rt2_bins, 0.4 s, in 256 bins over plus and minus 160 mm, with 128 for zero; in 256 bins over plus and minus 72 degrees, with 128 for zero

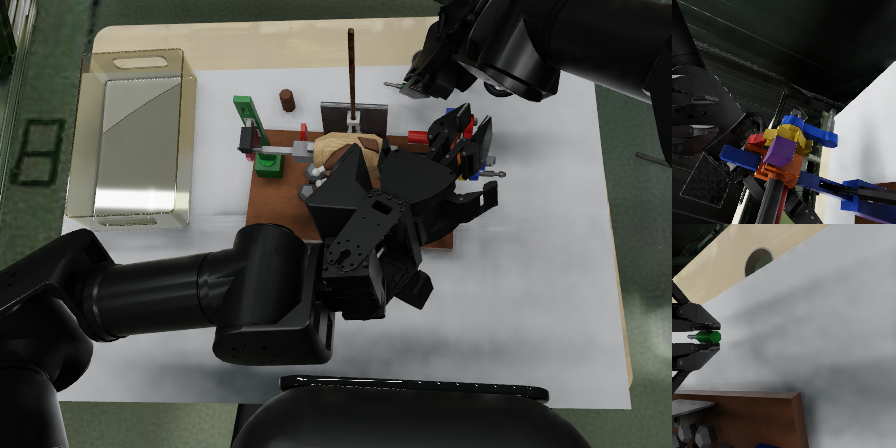R 576 -53 54, 9 45 -89, -97 24 2, 11. L 417 -99 246, 80 -58 -16, 51 79 -33, 22. Camera 137 8 821, 29 6 -96, 1 -100 -6

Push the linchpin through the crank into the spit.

0 111 68 184 141 138 119 255 128 128 128 128 128 128 200
